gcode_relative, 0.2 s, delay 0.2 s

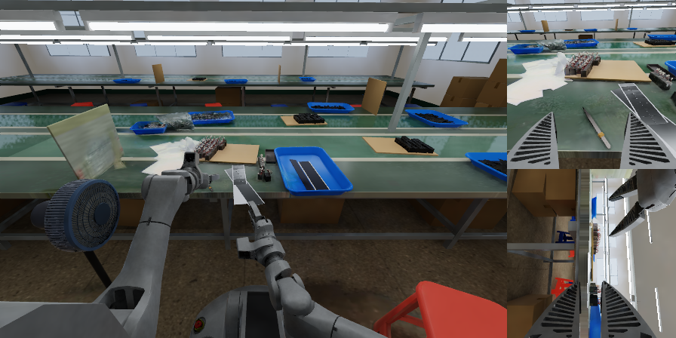R 377 34 8, 96 27 -1, 0 1 100, 36. L 501 244 76, 88 3 -48, 2 -100 -1, 119. Base. Camera -239 25 550, 86 0 -51, 1 -100 0

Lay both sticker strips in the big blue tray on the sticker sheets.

T1 G91 G1 X12.2 Y3.1 Z0.1 A-0.3 B-0.1 C-0.1 S14.7
